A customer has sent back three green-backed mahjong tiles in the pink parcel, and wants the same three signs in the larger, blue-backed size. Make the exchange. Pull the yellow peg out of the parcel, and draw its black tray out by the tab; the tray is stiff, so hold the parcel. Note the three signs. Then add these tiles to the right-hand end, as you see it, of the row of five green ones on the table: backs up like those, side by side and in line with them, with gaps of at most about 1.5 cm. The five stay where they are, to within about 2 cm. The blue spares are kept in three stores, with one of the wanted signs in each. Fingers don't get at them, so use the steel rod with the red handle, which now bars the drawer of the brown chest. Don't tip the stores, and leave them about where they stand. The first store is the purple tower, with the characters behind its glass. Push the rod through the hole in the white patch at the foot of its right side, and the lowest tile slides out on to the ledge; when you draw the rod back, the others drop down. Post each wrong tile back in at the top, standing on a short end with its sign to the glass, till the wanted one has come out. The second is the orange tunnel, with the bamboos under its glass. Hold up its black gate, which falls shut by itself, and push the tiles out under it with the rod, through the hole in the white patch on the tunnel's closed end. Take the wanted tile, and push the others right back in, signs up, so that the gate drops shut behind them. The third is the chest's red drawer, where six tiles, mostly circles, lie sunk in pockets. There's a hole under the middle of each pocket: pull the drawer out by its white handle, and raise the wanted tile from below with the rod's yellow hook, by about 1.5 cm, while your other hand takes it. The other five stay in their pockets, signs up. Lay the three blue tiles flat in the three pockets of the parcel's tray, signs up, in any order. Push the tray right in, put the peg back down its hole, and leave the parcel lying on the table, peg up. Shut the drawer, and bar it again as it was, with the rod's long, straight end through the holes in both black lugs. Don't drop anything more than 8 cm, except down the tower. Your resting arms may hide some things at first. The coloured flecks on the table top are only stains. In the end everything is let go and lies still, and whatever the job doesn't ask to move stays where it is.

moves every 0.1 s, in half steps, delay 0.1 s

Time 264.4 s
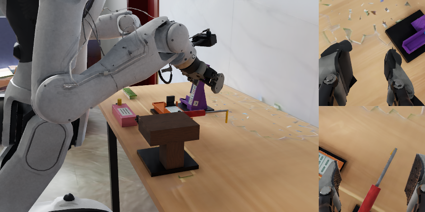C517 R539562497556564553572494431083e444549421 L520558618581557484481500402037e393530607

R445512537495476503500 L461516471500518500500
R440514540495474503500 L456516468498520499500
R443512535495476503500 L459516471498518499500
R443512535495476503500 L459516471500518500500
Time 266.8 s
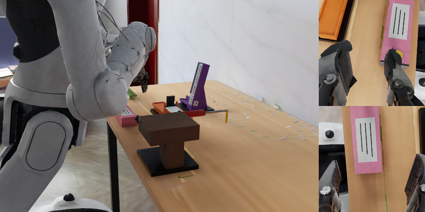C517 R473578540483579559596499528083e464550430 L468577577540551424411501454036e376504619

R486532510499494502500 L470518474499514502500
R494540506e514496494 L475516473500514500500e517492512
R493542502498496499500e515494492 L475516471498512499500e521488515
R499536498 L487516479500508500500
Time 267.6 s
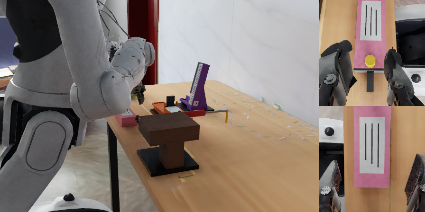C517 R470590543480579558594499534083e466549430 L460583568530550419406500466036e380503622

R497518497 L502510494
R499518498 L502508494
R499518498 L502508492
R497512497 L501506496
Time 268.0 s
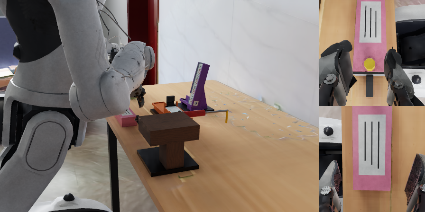C517 R470592543480579558594499534083e466549430 L461584567530550419406500466036e382503622

R497508497 L501504498e512494508
R499504498 Le512492508
R499504498
R499504498
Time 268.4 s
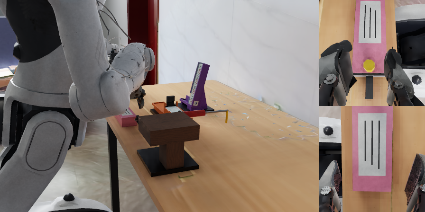C517 R470594543480579558594499534083e466549430 L461585566529551419406500466036e383502623

R499504498
R499504498
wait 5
R498512499 L500510500
R498526499 L500520500
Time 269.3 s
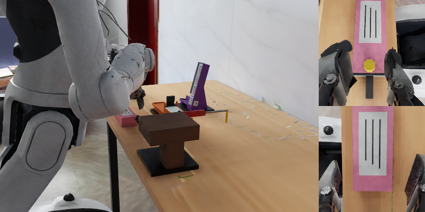C517 R469594542480579558594499534083e466549429 L461586566530551419406500466036e383503623

R497522497 L501516498
R499518498 L501514498
R498518499 L500516500e512506502
R499522498 L498516499e513504504
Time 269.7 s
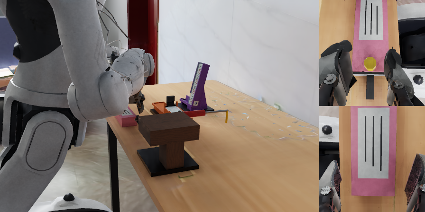C517 R469599542480579558594499534083e465549429 L461589566530551419406500466036e384505622

R498512499 L500508500
R498510499 L500508500
R498510499 L501510498
R498514499 L499512498
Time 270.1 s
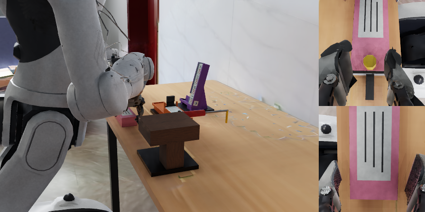C517 R469601542480579558594499534083e465549429 L461591567530551419406500466036e385505622

R500514500 L501510498
R498514499 L500510500e513500504
R498506499 L500506500e511498505
hold
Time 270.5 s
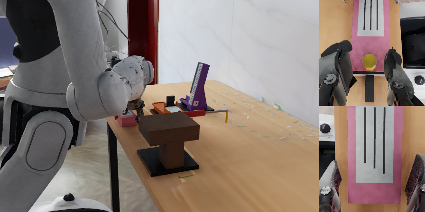C517 R469604542480579558594499534083e464549429 L461593566530550419406500465036e386506622

hold
hold
R499500502501500502460 L501500498500502500463
R501500502501500502460 L501500498500502500463
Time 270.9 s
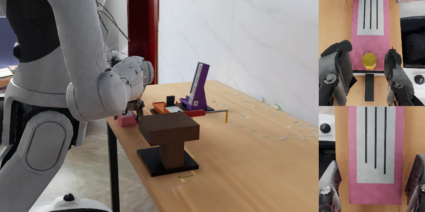C517 R468604542480579558594500534077e464549429 L461593566530551419406500466030e386506623

R502500501500502500460 L501500498500500500477
R504500499500502500460 L498502499500500500485
R502500499500500500460 L498500499500500500485
R502500499500500500460 L498500499500500500485
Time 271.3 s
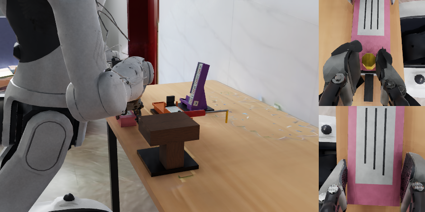C517 R468604542479579558594500534064e464549429 L461593566529551419406500466016e387506623

L499480498
L499458498
L499454504504500501490
L498460508508500502490
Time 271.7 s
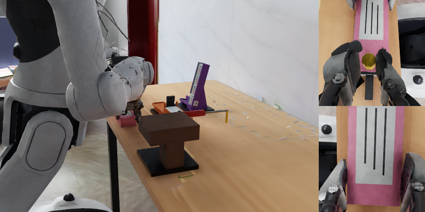C517 R468604542479579558594500534064e464549429 L461588567529551419406500466016e386502624

L495476517517500505490
L494490527526500510490
L491498535530500511490
L491500537532500512490
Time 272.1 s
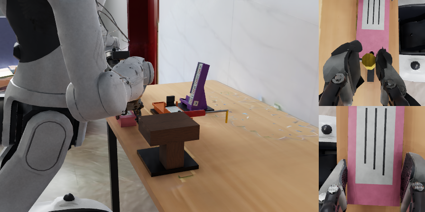C517 R468604542479579558594500534064e464549429 L460585572527564428406499465016e386492627

L491504537533498514490
L493502536534498512490
L495502536534500512490
L493502536534500512490
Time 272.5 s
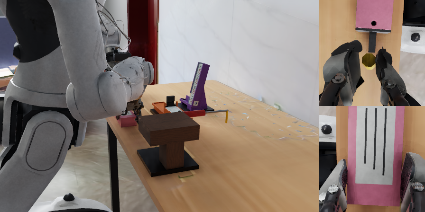C517 R468604542479579558594500534064e464549429 L458586579521580444407499463016e386485629

L495504536532498512490
L495506538532498512490
L497510537534500512490
L498512533532500512490
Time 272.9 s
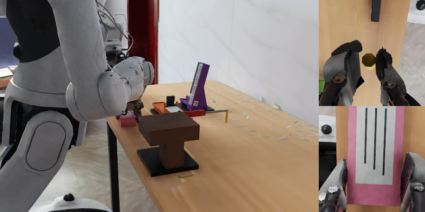C517 R468604542479579558594500534064e464549429 L455589589511595470408498461016e387485629

L499514531530498511490
L496516534532498512490
L494518532532498512490
L495520530532498512490
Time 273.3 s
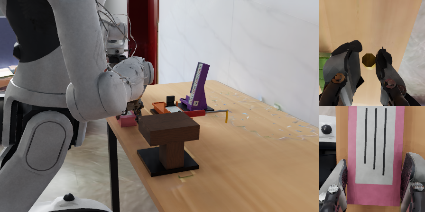C517 R468604542479579558594500534064e464549429 L454592598501600495409499460016e388494628

L494524532531498514490
L496526534531498514490e530548490
L496526534532498512490e534542492
L496522534530498511490
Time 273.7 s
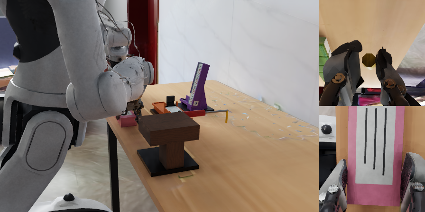C517 R468604542479579558594500534064e464549429 L452597606491598519409500458016e392505625

L497514518517498507490
L499518510511500505490
L498520512511500504490e523508499
L496520507507500504490e524502503
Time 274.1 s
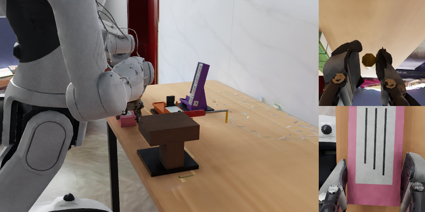C517 R468604542479579558594500534064e464549429 L452601610487594531410501457016e396510623

L500510506
L501510502
L500512500
L500514500e513494504
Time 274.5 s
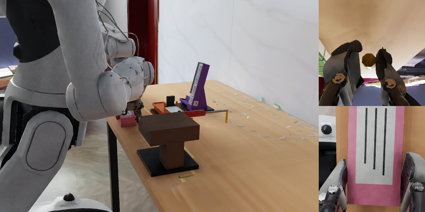C517 R468604542479579558594500534064e464549429 L452604611485593534410501457016e399511623

L499514498e517492505
L499512502
L499510502
L500506500
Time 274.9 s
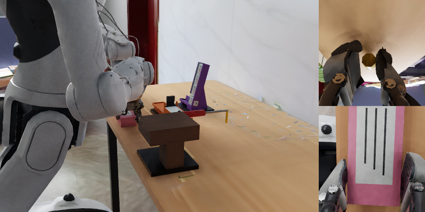C517 R468604542479579558594500534064e464549429 L451607611485593534410501457016e401510624

hold
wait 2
L501500498500500500521
L500500500500500500521
L500500500500500500517
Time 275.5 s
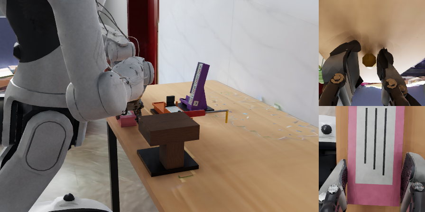C517 R468604542479579558594500534064e464549429 L452607611485593534410501457025e401510624

hold
hold
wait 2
L501460498
L499422496498500499500
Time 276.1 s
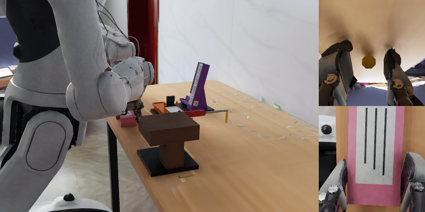C517 R468604542479579558594500534064e464549429 L451606611484593534410500457035e401509624

L511428478488502492500
L514454460477504487500
L511472449471506487500e485448516
L510480449471504487500e485452514
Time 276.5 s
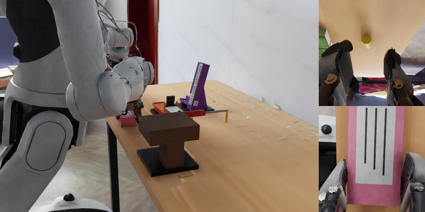C517 R468604542479579558594500534064e464549429 L453595605490597523409500459035e398501627

L508486446469504486500
L506490445469506486500
L508496448470506489500
L508502446470506489500
